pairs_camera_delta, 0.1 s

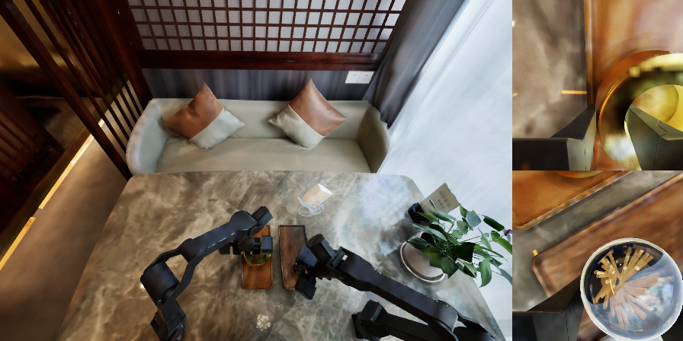R 164 350 775, -41 37 83, 52 -66 54, 40. L -35 307 814, 0 62 78, 100 0 0, 20. Camera 877, 2 -63 -78

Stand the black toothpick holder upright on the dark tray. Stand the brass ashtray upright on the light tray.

R: position x=-7 y=+18 z=-11 rotation rx=+0.7 ry=-4.7 rz=-5.2 grip=-40 | L: position x=+0 y=+0 z=+0 rotation rx=+0.0 ry=-0.1 rz=+0.0 grip=-20
